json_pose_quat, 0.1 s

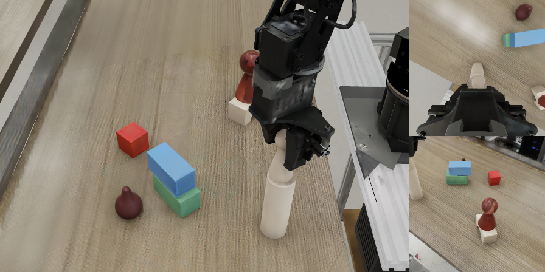R 197 162 137, 0 1 -100, 51 -86 -1, 26. Camera 266 493 460, 2 -72 -69, -100 -2 0
{"arm": {"position": [0.197, 0.162, 0.137], "rotation": [0.005, -0.964, -0.264, 0.000], "gripper": 0.026}}

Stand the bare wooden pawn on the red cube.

{"arm": {"rotation": [0.004, -0.964, -0.265, 0.000], "gripper": 0.012}}
